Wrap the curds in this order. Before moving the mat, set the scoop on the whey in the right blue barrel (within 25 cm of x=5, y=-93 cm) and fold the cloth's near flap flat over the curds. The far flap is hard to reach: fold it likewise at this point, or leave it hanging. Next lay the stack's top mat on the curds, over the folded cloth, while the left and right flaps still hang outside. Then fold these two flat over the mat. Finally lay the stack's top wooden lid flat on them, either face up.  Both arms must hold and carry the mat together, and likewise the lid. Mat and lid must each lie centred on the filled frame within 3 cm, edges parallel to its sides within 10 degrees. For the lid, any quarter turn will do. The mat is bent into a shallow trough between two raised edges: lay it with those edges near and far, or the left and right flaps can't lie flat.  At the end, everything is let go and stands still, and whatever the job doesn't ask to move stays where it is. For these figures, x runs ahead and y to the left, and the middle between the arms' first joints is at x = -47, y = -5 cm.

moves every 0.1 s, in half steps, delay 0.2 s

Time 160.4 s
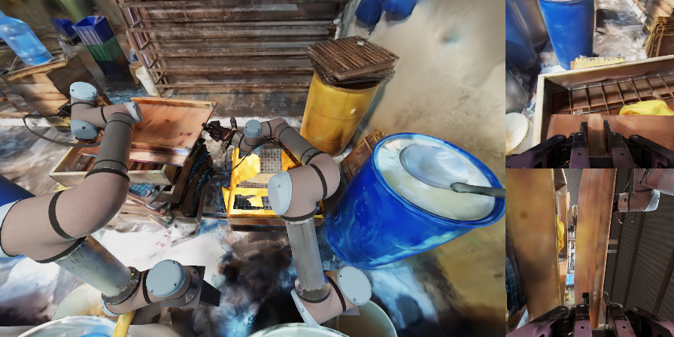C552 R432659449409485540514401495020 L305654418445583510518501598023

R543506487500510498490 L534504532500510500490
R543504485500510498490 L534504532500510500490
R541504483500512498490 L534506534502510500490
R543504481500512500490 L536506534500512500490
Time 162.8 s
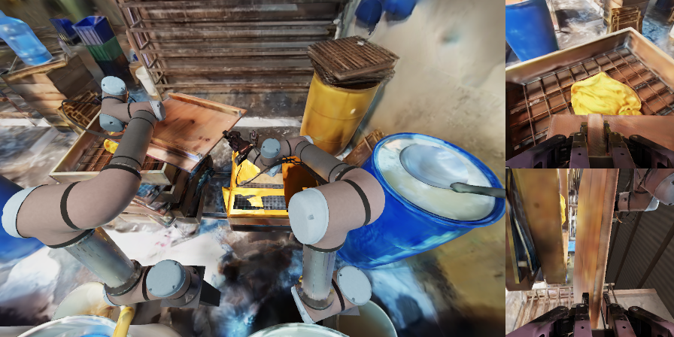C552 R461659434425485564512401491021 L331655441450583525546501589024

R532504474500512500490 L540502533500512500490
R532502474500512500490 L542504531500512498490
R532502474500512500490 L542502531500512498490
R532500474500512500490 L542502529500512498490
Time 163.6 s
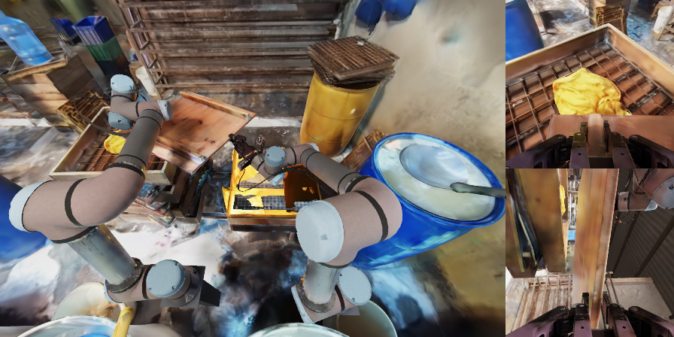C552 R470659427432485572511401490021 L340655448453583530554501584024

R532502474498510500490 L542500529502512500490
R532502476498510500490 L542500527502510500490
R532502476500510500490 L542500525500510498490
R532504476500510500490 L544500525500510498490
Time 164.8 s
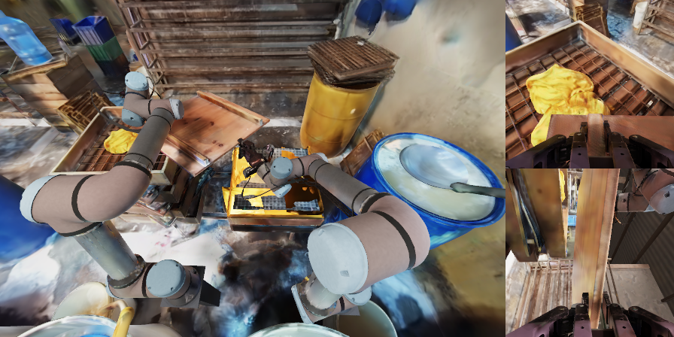C552 R481658418442485580510401488021 L356654456458583536565501576024

R535504480498510500490 L545502521500510500490
R537506480498510500490 L545502521502508500490
R537506480498510500490 L545502521502508500490
R537506480498510500490 L546500523502508498490
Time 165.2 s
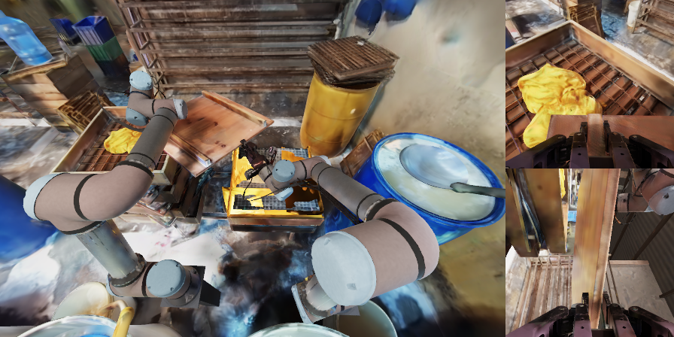C552 R485658416445485582509401488021 L361654458459583537568501573024

R535506482500510500490 L541502521500508498490
R533506482500510500490 L541502519500508498490
R533508482500510500490 L543500519500508500490
R535506482500510500490 L543502517500508500490
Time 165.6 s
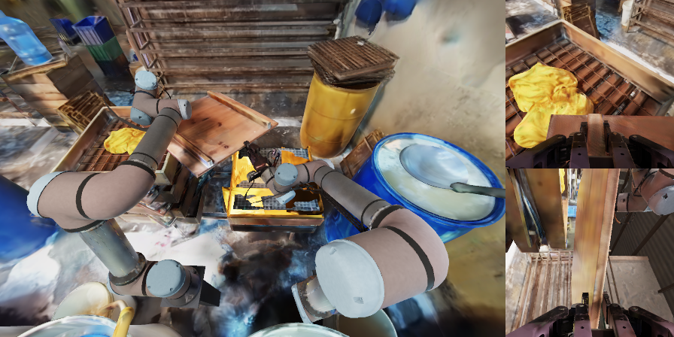C552 R489658413448485584509401488021 L367654461461583539571500570024

R535506482498510498490 L545502517500508500490
R537506482498508498490 L545502517500508500490
R537506484498508498490 L545502519500508500490
R537508482498508500490 L545502519500508500490
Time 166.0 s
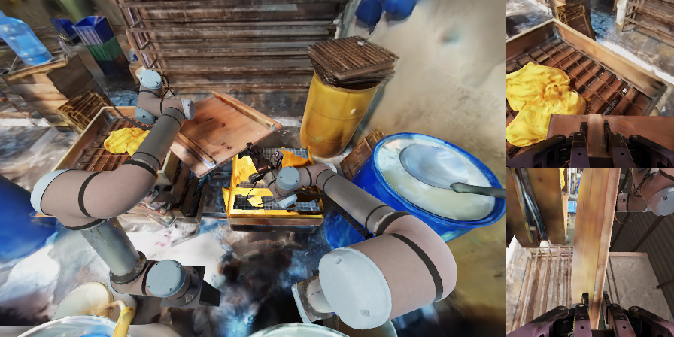C552 R493658411451485586508401487021 L372655463462583540573500568024

R533508484498508500490 L541502517502508500490
R533510484500508500490 L541504517502508500490
R531510484500510500490 L541504517502508500490
R533510484500510500490 L543506515500508500490
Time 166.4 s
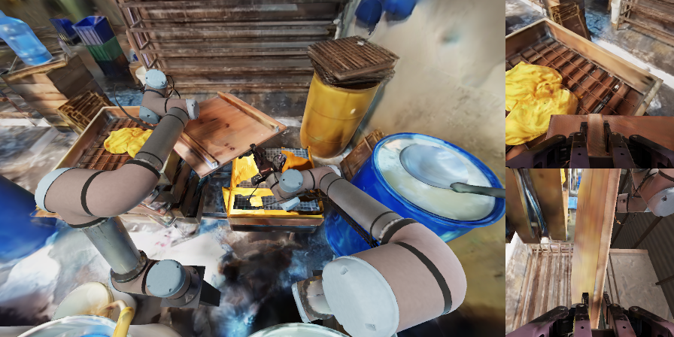C552 R496658408453485587507401487021 L378655464464583541576501565024

R533510484500510500490 L543508515500506500490
R535510484498510500490 L545508515500506500490
R535510484498510500490 L545508515500506500490
R535510484498508500490 L547506517500508500490
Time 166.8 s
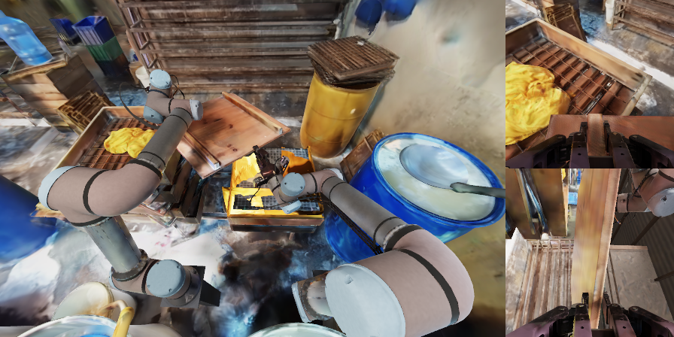C552 R500659406457485589507401487021 L383655466465583543578500563024

R531510484498508498490 L541504515500506500490
R531512484498508498490 L541506515500506500490
R529514484498508498490 L541506515500506500490
R531514484500508498490 L543508515500508500490
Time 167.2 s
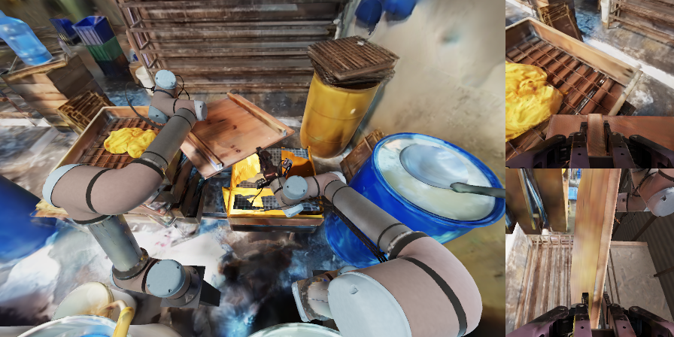C552 R504659404460485590507401487021 L389656468466583544580501560024

R531516484500508500490 L545510515500508500490
R531516484500508500490 L547510515502508500490
R531516484498508500490 L547510515502508500490
R531514484498508500490 L547510515500506500490
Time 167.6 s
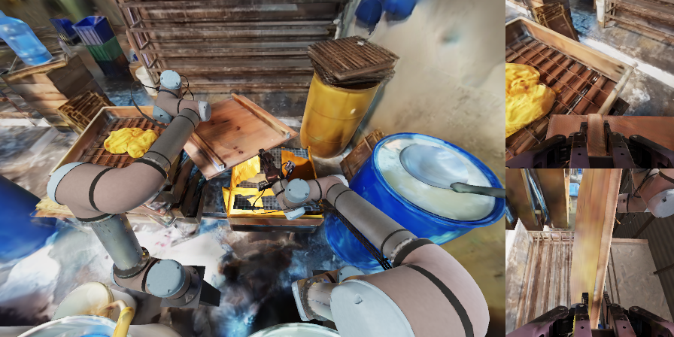C552 R507660402462485591506401487021 L394657469468583545582501558024

R529514484498508500490 L543512513500506500490
R529516484498508500490 L543514513500506498490
R527516484498508500490 L543514513500506498490
R527518484498508500490 L543514513500506498490
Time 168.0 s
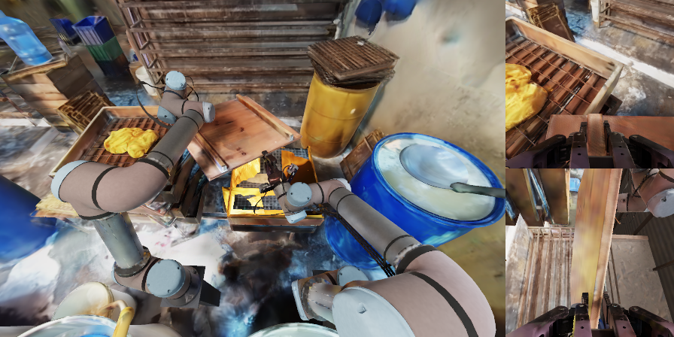C552 R510661400465485593506401487021 L400658471469583546583501555024

R527520484500508500490 L545514513500506498490
R529520484500508500490 L545516513500508500490
R529520484500508498490 L547516513500508500490
R529520484498508498490 L547516513500508500490
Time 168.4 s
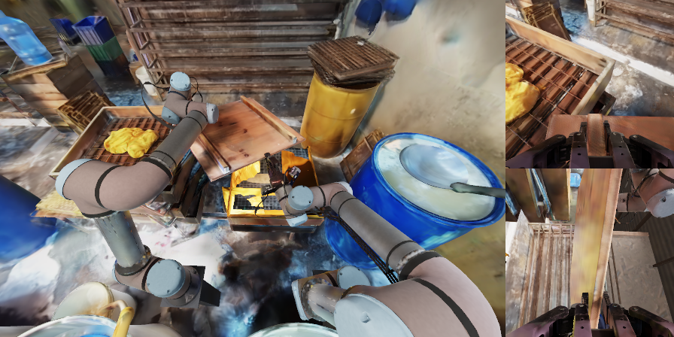C552 R513663398468486594506401487021 L405660472471584546585501553024

R525518486498506498490 L541516511500506500490
R525520486498508500490 L541520511500506500490
R523522486498508500490 L541522509500506500490
R523524484498508500490 L541524511500506500490
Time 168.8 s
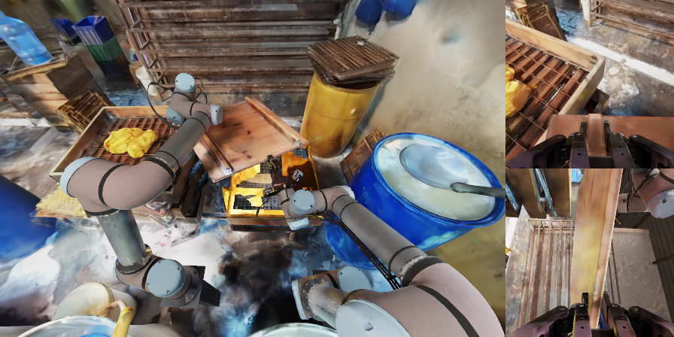C552 R516664396471486595505401486021 L410661473472584547586501550024

R523526484500508500490 L543524511500506500490
R523526484500508500490 L543526511500508500490
R523526482500508500490 L543526511500508500490
R523526482498506500490 L545526511498508500490
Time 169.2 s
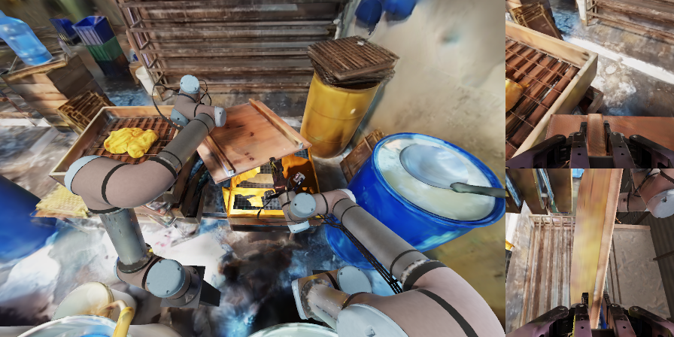C552 R519666394474486595505401487021 L415663474473584548588501548024

R521524485498506500490 L541526509498506498490
R521524485498506498490 L541526509498506498490
R519526485498506498490 L541528509500506498490
R519530485498508498490 L541530511500506498490
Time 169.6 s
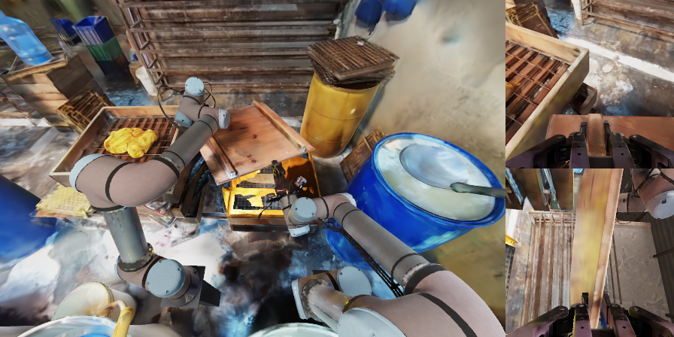C552 R522669392476486596504401487022 L420666475474584548589501545024

R519532485498508500490 L541532511500508500490
R519534485498508500490 L541532509500508500490
R519534483498508500490 L541534509500508500490
R519534483500508500490 L541534509500508500490
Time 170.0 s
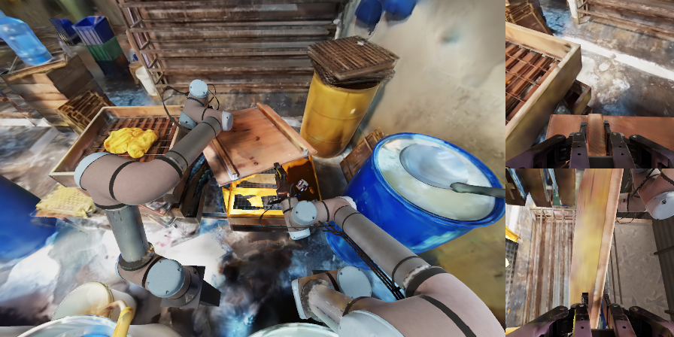C552 R524672391479486597504401487022 L425669476476584549590501543024

R517532485500506500490 L537532510498506500490
R515532485498506500490 L535532510498506500490
R513534487498506500490 L533534510498506500490
R513536485498506500490 L535534510500506500490
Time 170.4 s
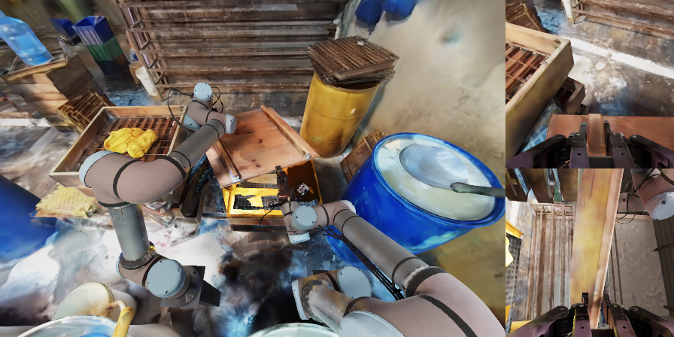C552 R526675389482486597503401487022 L429673477478584550592501540024

R513538485498506498490 L535536510500506498490
R513538485498508498490 L535538510500506498490
R513538485498508498490 L535538510500506498490
R513538485498508500490 L535538510500506500490
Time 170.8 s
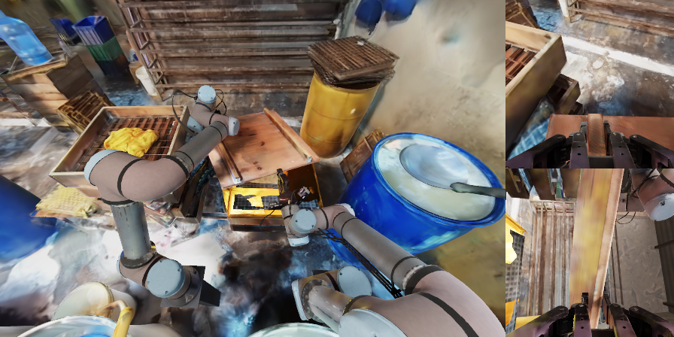C552 R528678387485487598503401487022 L433677478479584550593501537024

R513536485498506500490 L533534510498506500490
R511538485498506500490 L533534510498506500490
R511538487498506500490 L533536510498506500490
R511538487498506500490 L533536510500508500490
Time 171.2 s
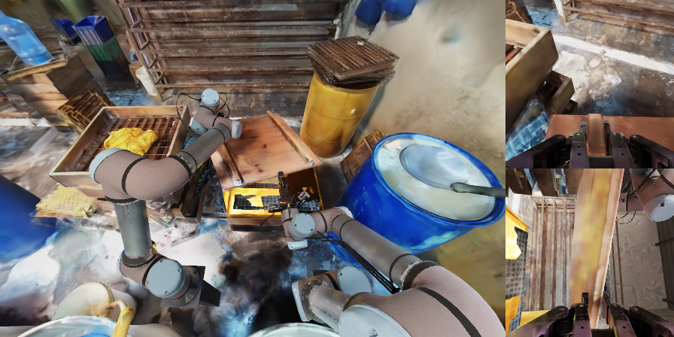C552 R529682385488487598503401487022 L437681479480584550594501535024

R511540487498508498490 L533536510500508498490
R511540485498508498490 L533538510500508498490
R511540485498508498490 L533540510500508498490
R511542485498508498490 L535540510500506500490
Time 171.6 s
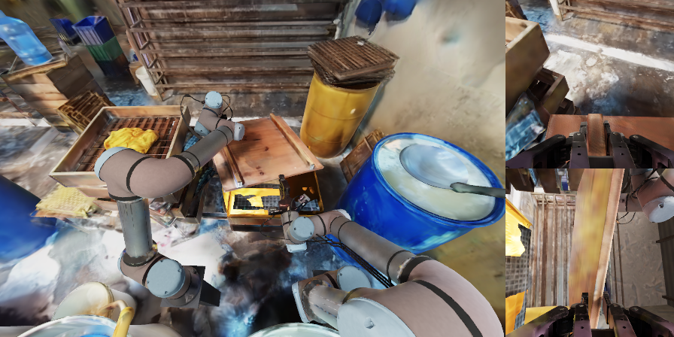C552 R530686384490487599503401487022 L441685480482584550595501532024

R511538487498506500490 L531536510500506500490
R509538487498506500490 L531536510498506500490
R509538487498506500490 L531536510498506500490
R507538487498508500490 L531538510498506500490
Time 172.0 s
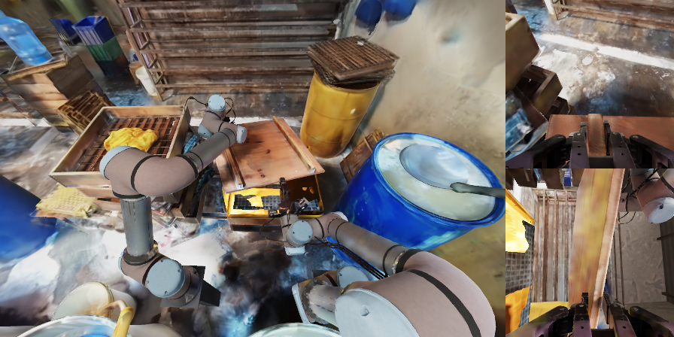C552 R531689382493487599502401487022 L445689481483585551596501529024

R507540487498508498490 L533536512500508500490
R507540487498508498490 L533536512500508498490
R509540487498508498490 L535536512500508498490
R509540487496508498490 L535538512500508498490
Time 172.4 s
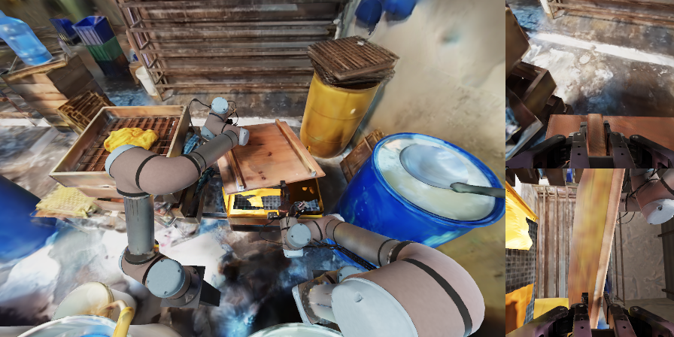C552 R532693381496487599502401487022 L449693482485585551596502527024

R509536489496506500490 L531534510500506500490
R507538489496506500490 L529536510500506500490
R507538489498506500490 L529536510
R505538490498508500490 L531536512500506500490
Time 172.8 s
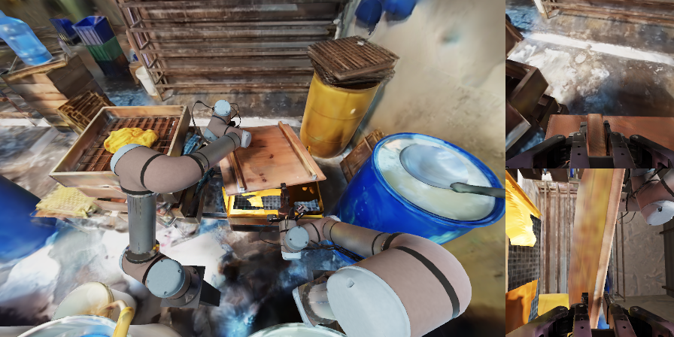C552 R533697380499488599501401488022 L453697483487585551597501523025

R505540490498508498490 L531538512500506498490
R505540490498508498490 L533538514500508498490
R505540490498508498490 L533538514500508498490
R507540489498508498490 L535538514498508498490
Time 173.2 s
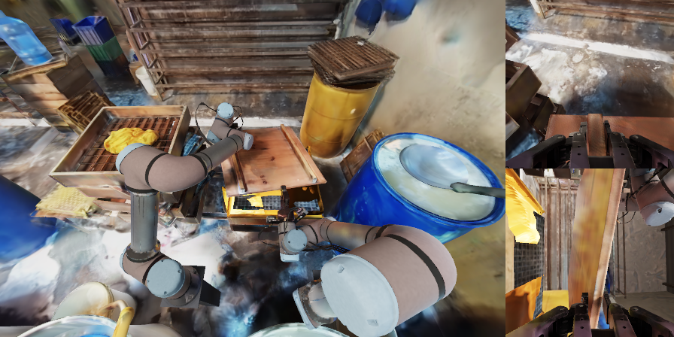C552 R534701379502488599501401488022 L456701485488585551598502521025

R507538489498506498490 L531534512498508500490
R505538492498506498490 L531534512498506500490
R505540492498506498490 L529536512500506500490
R505540492498508500490 L529536512500506500490
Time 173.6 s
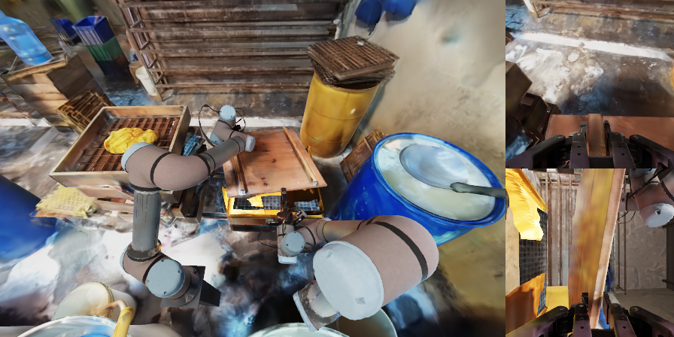C552 R534705378505488599500401488022 L460706486490585551598501518025

R505542490498508500490 L531538512500506498490
R505542490498508500490 L531538512500506498490
R505542492498508498490 L531540512500506498490
R503542492498508498490 L531538512500508498490
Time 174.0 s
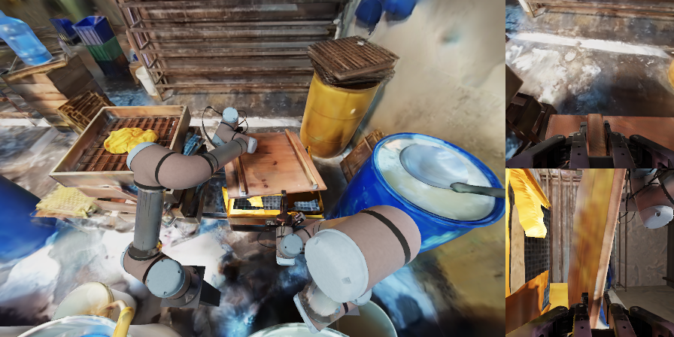C552 R535709377508489599500401489022 L464710487491586551599502515025

R503538492498506498490 L529536512500506498490
R504540494498506498490 L527536512500506500490
R504540494498506498490 L527538512500506500490
R504542494498506498490 L527540512500506500490
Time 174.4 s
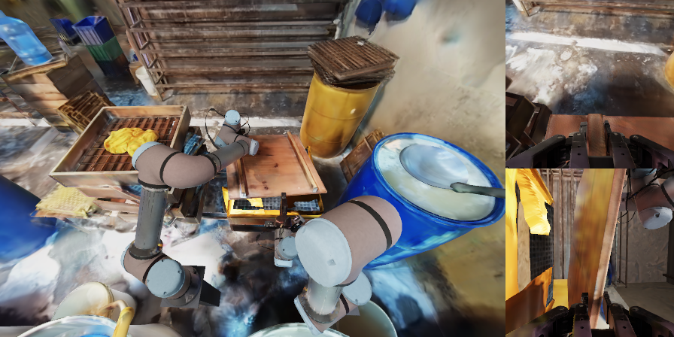C552 R535713376511489599499401489022 L467715488493586551599501512025

R504544494498506498490 L527542512500506500490
R504544494498506500490 L527542512500506498490
R504544494498506500490 L525542512500506498490
R504544494498506500490 L525542512500506498490
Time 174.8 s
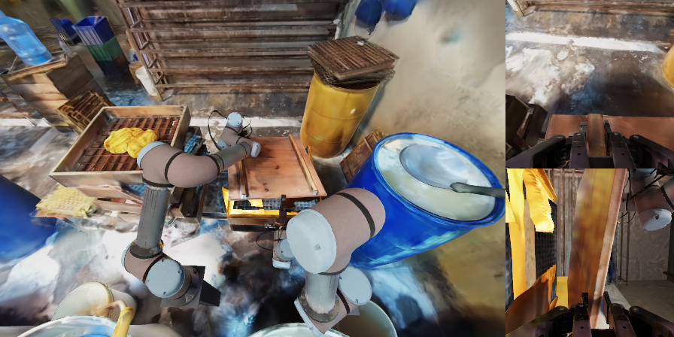C552 R535717376513489599499401489022 L470719489494586551600501510025

R504540494498506498490 L523538511
R502542494498506498490 L523540511500506500490
R502544494498506498490 L521540511
R502546494498506498490 L521542511500506500490
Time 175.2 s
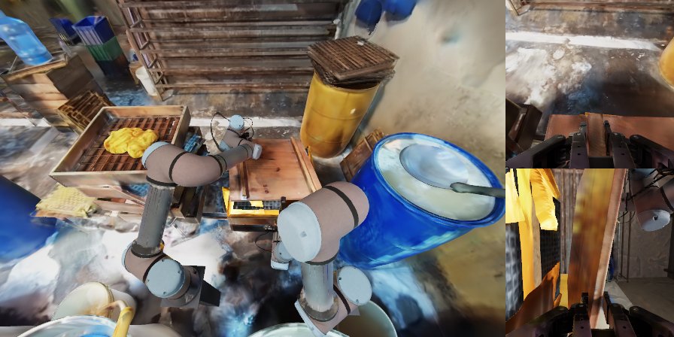C552 R536722375515489598499401489022 L473724490496586551600501507025

R502548494498506498490 L521544511
R504548494498506498490 L521546511
R504548494 L521546509500504498490
R504548494 L519546509
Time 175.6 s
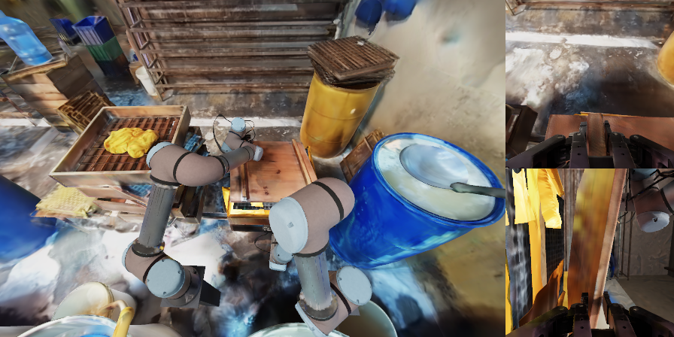C552 R536726375518489598498401489022 L476729491497586551600501505025

R504544494498504498490 L519542509500504498490
R502542494 L517538509
R502540494498504498490 L517536509500504498490
R502538494 L514534507
